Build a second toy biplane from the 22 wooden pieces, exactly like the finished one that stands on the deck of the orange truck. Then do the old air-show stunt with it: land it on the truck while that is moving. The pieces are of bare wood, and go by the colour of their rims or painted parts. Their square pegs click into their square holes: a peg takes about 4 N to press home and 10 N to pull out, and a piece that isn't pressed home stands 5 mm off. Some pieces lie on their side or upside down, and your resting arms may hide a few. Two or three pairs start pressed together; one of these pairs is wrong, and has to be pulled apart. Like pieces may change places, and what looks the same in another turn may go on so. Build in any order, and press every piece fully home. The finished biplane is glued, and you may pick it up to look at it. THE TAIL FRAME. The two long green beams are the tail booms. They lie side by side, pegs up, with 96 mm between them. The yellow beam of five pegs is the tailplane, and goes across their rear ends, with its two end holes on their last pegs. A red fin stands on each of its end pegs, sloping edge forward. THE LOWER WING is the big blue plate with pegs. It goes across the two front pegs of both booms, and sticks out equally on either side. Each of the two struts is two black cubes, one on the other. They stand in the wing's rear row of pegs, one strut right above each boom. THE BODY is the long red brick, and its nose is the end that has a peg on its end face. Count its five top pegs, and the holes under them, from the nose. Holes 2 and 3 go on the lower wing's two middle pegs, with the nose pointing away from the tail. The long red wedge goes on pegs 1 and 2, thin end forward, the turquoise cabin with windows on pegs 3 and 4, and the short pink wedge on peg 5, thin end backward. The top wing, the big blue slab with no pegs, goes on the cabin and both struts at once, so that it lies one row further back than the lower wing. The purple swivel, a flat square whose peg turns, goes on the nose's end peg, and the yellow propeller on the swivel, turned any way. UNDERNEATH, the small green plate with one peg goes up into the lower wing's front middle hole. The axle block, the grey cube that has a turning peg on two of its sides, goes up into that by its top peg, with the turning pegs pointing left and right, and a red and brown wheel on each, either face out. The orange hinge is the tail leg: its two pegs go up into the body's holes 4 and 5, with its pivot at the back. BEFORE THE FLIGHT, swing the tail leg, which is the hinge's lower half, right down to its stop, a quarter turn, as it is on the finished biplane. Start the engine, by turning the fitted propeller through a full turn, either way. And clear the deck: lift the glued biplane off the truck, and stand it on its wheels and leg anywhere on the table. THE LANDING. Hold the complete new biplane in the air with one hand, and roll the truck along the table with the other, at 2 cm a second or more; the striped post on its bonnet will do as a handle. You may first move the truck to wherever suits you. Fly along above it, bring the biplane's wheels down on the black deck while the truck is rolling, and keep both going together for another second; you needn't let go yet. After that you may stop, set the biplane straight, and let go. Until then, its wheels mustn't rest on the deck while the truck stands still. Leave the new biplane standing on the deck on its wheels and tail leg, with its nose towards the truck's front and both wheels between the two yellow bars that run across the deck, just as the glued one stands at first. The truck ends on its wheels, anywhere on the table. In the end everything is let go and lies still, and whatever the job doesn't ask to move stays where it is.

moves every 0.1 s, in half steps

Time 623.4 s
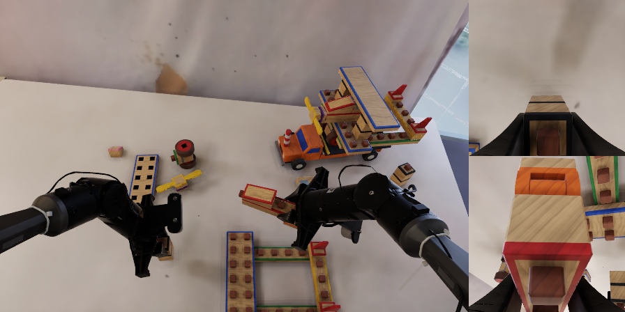C553 R523644327452581533465516408031 L460661315525597503509500400031

R445538439488470500490
R447540439488472500490
R451544434486472500490
R452544432486472500490
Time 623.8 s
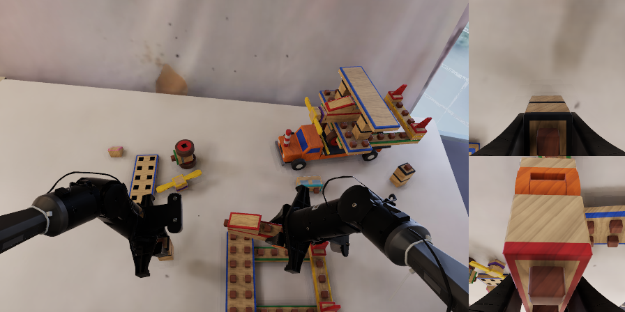C553 R517650318449584521478511403031 L460661315525597503509500400031

R455544434484472500490
R461540437486476500490
R466536444488480500490
R471530453490482501490
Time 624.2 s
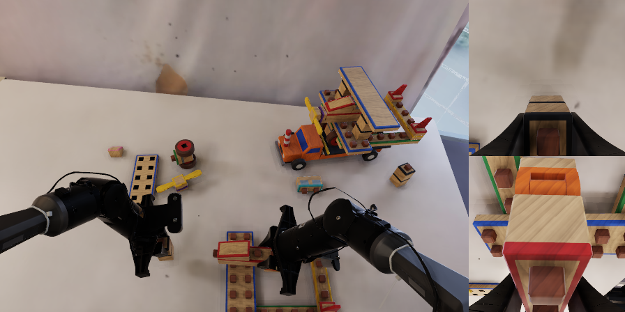C553 R511657307449586506493503400031 L460661315525597503509500400031

R477526463492486501490
R480518474494490503490
R483518482494494503490
R486520488
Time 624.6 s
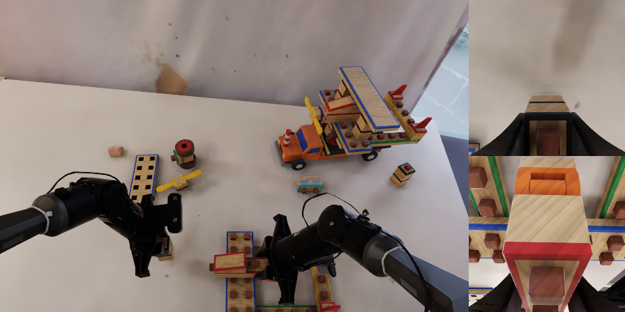C553 R510659303449586502499501400031 L460661315525597503509500400031

R489522491
R489522493498498502490
R490522497
R490520497
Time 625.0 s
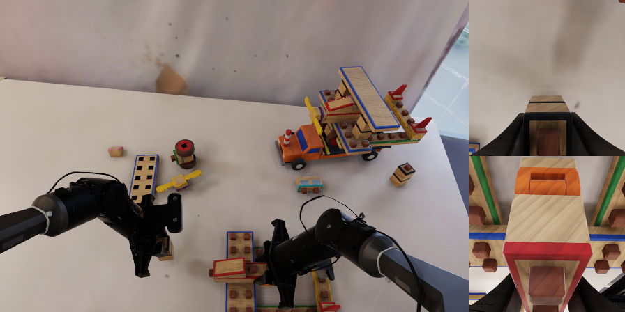C553 R509663302449586499500499400031 L460661315525597503509500400031

R490518497
R490512499
R490508499
R490506501
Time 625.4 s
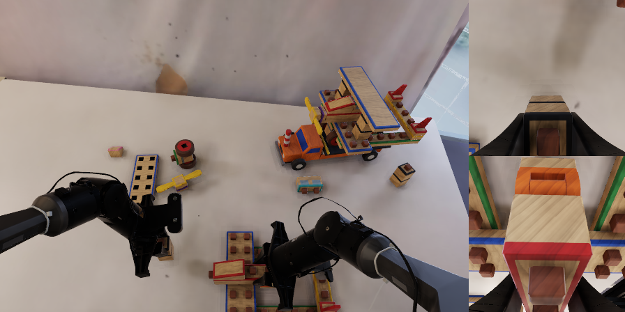C553 R509664301449586499501500400031 L460661315525597503509500400031

R492504499
R492504499
R492504499
R494504501
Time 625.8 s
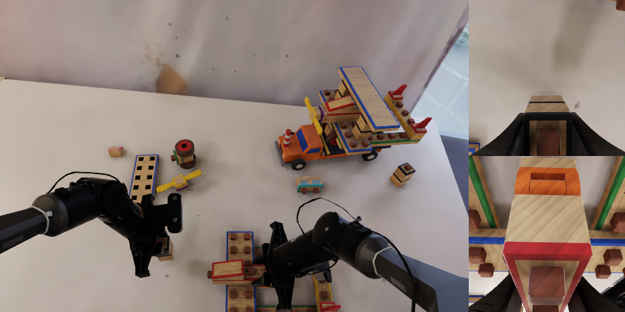C553 R509664301448586499500500400031 L460661315525597503509500400031

R496502501
hold
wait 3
R498502498
R494506499500498502490
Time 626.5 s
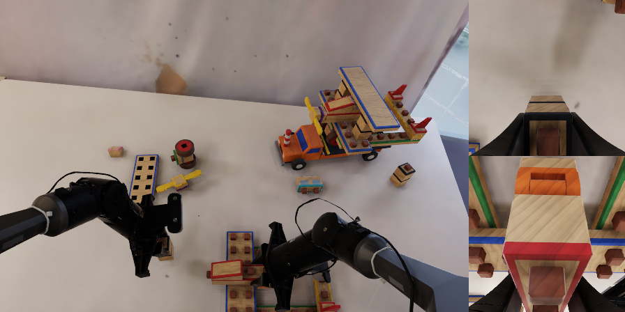C553 R508665301448585500500500400031 L460661315525597503509500400031

R494508499
R496508499
R500506500
R500506500
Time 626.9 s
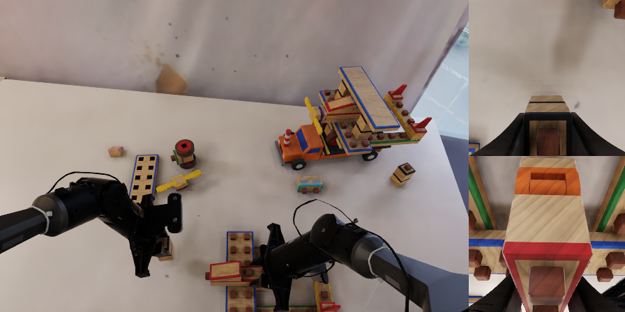C553 R507666301447585499501500400031 L460661315525597503509500400031

R500506500
R500506500
R500506500
R500506500
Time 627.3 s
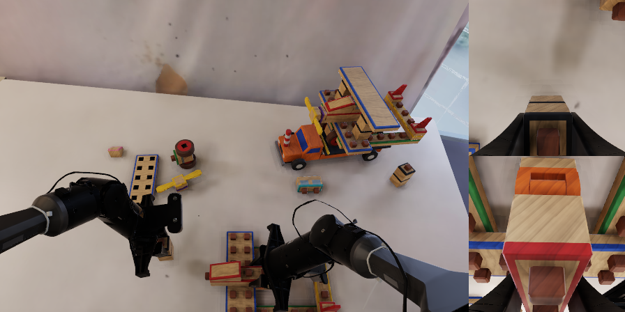C553 R507667301447585499501500400031 L460661315525597503509500400031

R502506500
R502504498
hold
hold
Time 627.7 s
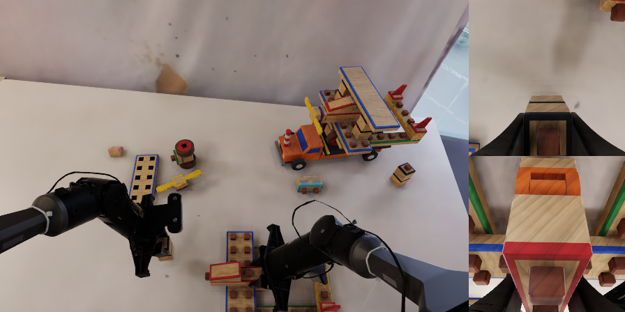C553 R507667301447585499501500400031 L460661315525597503509500400031

hold
R502504500
R502508502500502502490
R506520497496500501490
R509532491494500497490
R515542478486496490490
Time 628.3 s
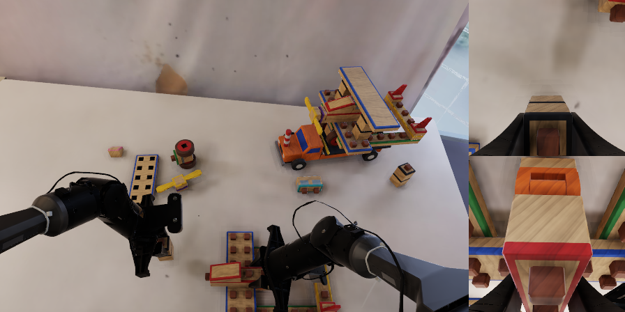C553 R507668301446584499501500400031 L460661315525597503509500400031

R522554469479496481490
R524554472482496486490
R527552478489498493490
R527548476495498495490
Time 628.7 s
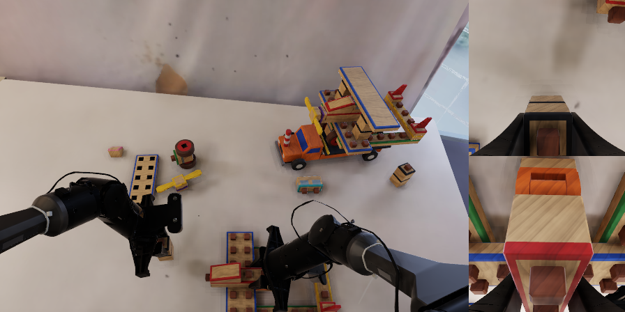C553 R507669301446584498501498400031 L460661315525597503509500400031

R523544475503496495490
R521542473498496488490
R522542471493496479490
R523544473489496479490
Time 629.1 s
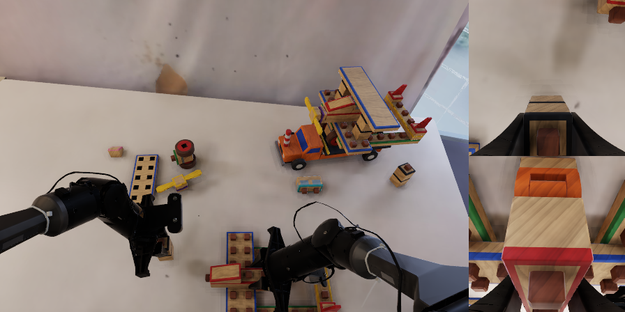C553 R507669301445584500501500400031 L460661315525597503509500400031

R523546477486496484490
R513524488491500493490
R502500500498502500490
R502498500
R500496502500502500490
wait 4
R502500500500500500514 L508486511506500497490
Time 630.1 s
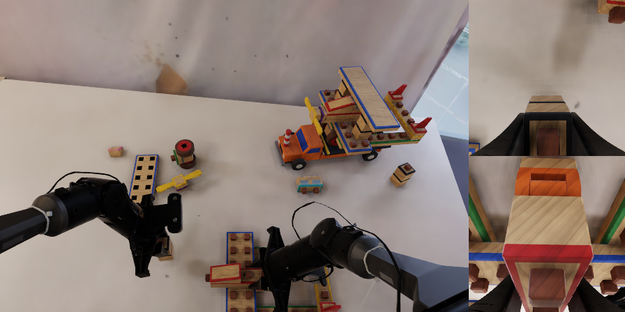C553 R507669301446584499501500400031 L460661315525597503509500400031

R500500500500500500508 L513470522511500494490
R510482499500500500506 L529448536517502490490
R522466499 L542436543520502487490
R530448496504498501500 L561444534513504490490
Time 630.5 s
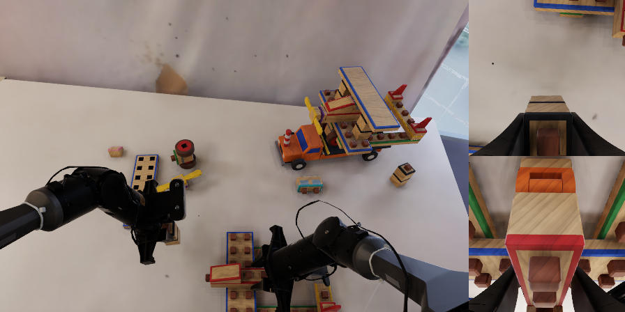C553 R509667301446584500500500400039 L465653321531594512509509401031

R536438495508500503500 L575458520505506495490
R534436495510500503500 L578472511498506498490
R536436483517504504500 L581490501492506503490
R539434473521506505500 L584500495489506506490
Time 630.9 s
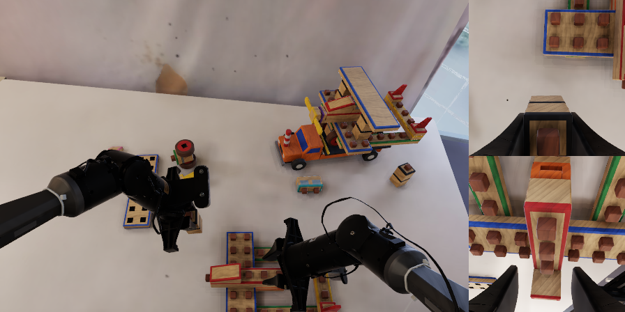C553 R514656300445583508497508400039 L477647324533594511505510401031

R538436467523508505500 L585504490489504506490
R537460459519508504500 L584510482489504506490
R537482448512510502500 L584514476489504508490
R537498443508510501500 L581518475489504508490
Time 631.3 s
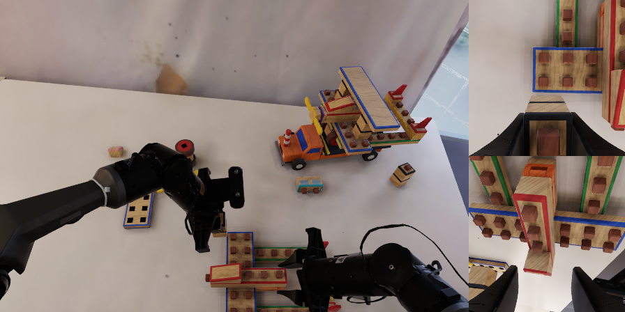C553 R520649293444580520491518402039 L491648322531595505502505400031

R529506450504508501500 L571520474491504507490
R521510461 L559522476493502507490
R516512468502502500500 L547522477495502507490
R511510474 L538520481497502506490
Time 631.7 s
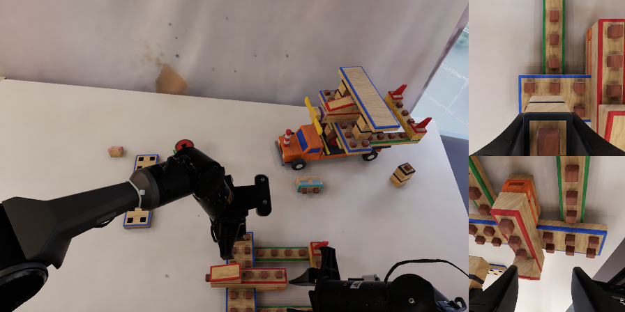C553 R524650287444580523487519403039 L500650319528596502501502400031

R507506481502500500500 L526516486
R505502491 L517520492
R501500496 L511522492
L509526495
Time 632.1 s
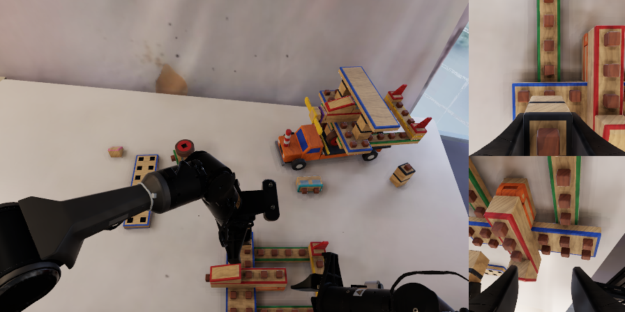C553 R525651285444580524486519403039 L503652318526597501500501400031

L511526494
L511528494
L509528495
L507524495
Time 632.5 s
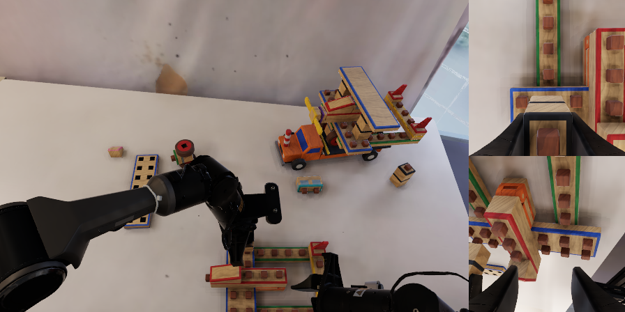C553 R525651285444580524486519403039 L504655317526596501500501400031

L505520495
L503516495
L503514495
L503512495
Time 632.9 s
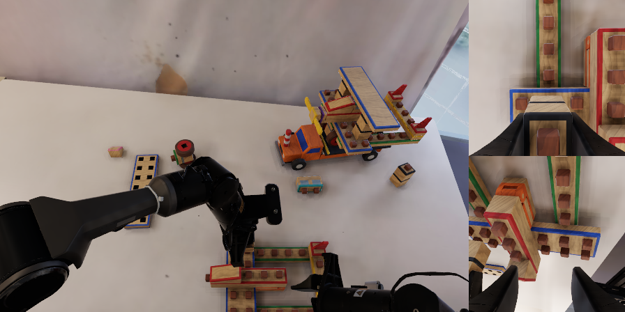C553 R525651285444580524486520403039 L505655317526596501500501400031

L503512495
L501510496
L500506498
hold
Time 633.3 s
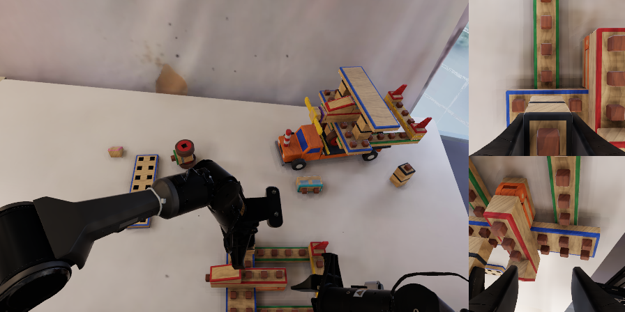C553 R525651285444580524486520403039 L505657317526597501500501400031

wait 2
L502504498498500500490
L504508497
L504510497
L504508497
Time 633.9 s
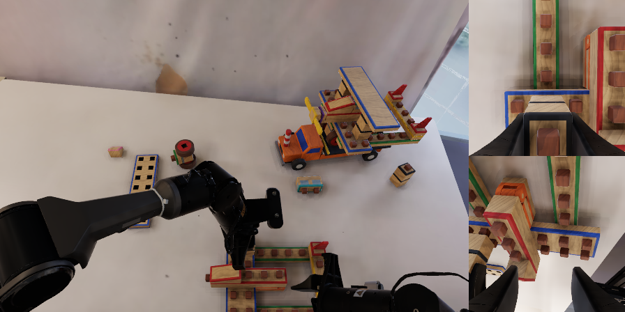C553 R525651285444580524486520403039 L505658317525597500500500400031

L504506497
L502506498
L502506498
L502504498
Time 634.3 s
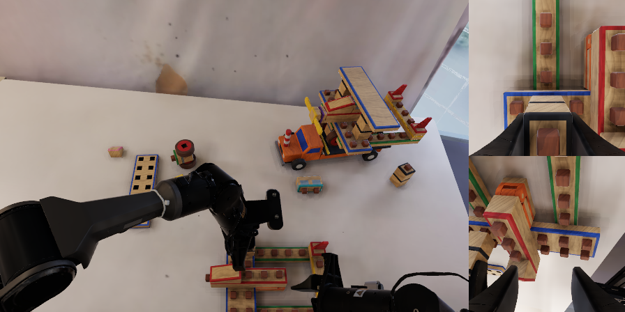C553 R525651285444580524486520403039 L505659317525597501500501400031

L502504500
L502506498
L502506498
L502504498
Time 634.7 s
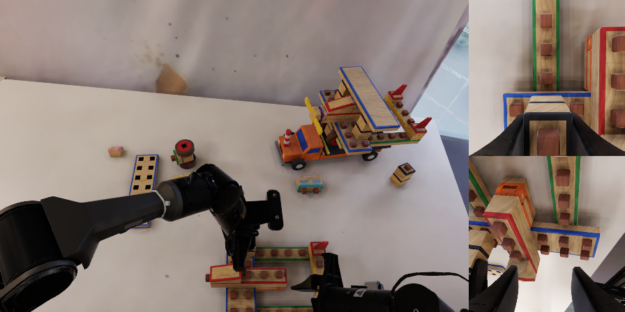C553 R525651285444580524486520403039 L505659317525597501500501400031

hold
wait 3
L500504498498498502490
L500508498
L494526497495498507490
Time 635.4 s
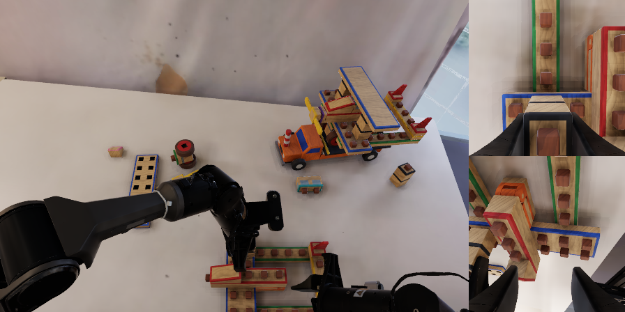C553 R525651285444580524486520403039 L505660317525597500500500400031

L489542491493500509490
L480560487488500518490
L471576482481500527490
L469572478487500526490
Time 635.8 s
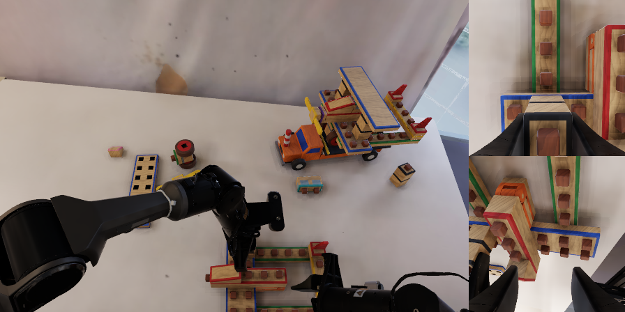C553 R525651285444580524486520403039 L506662317523597499500499400031

L466574476495500521490
L464574475494500515490
L464572477491500507490
L465570481483500510490
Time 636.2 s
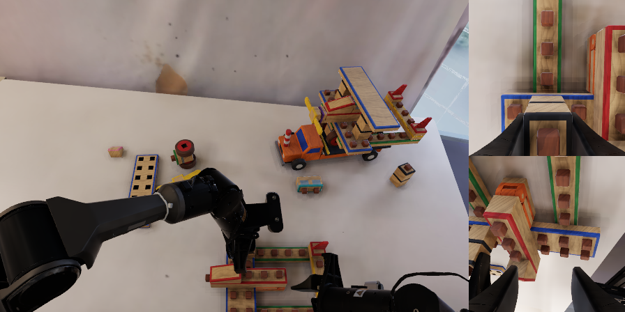C553 R525651285444580524486520403039 L505662317526597501502501400031

L468568484478502515490
L469570482483502523490
L470572476487502526490
L484542486494500517490
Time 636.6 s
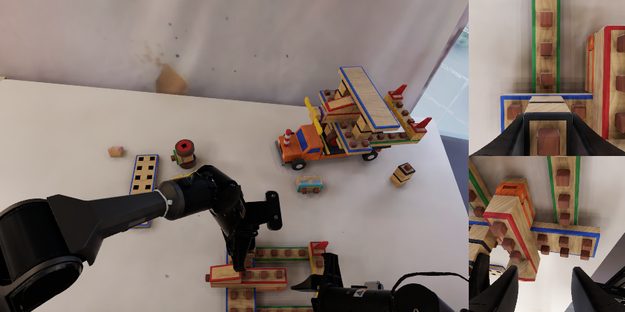C553 R525651285444580524486520403039 L505662317526597499501499400031

L495514495499500508490
L498506498501500504490
L502496500500500500490
hold
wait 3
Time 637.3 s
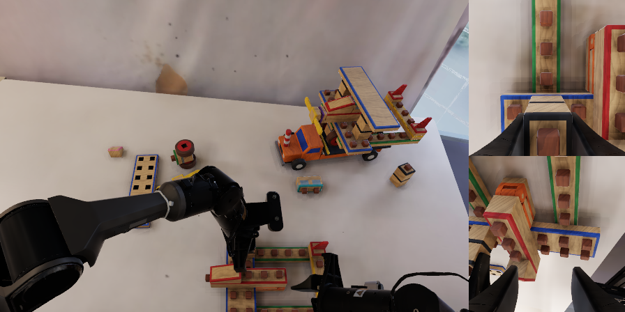C553 R525651285444580524486520403039 L505662317525597500501499400031

R504494516506494497514 L500500498500500500519
R508488531513486492514 L500500498500500500519
R511482549521480489508 L494486501500500502516
R514476561524476487500 L486470502
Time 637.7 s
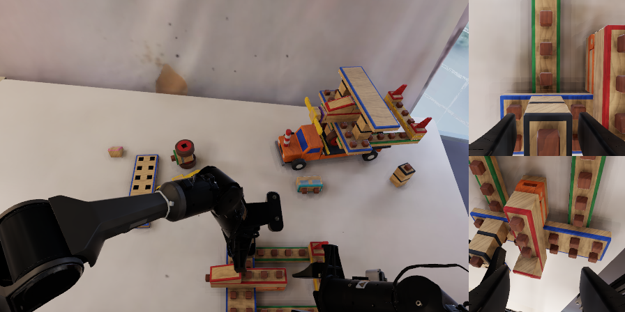C553 R526648290445579527494528404052 L505662317525597499501499400049

R520478572526472484500 L482448500
R523476578528470484500 L478430503
R528478583530468482500 L484442504
R531482582530466480500 L487464508
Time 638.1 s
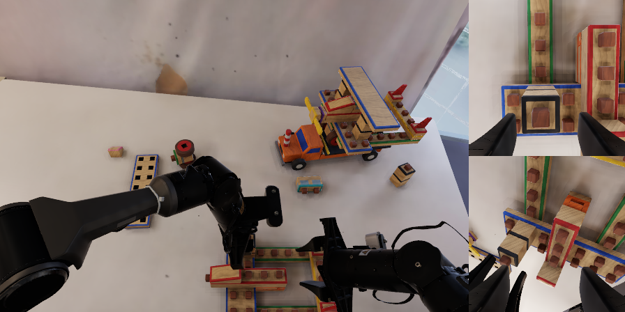C553 R530645302448580530512541410052 L504654315524597498500498400049

R536480584530466480500 L491482507
R539482581529466478500 L493488509
R543486581529466478500 L493488509
R545488581529464478500 L493488509
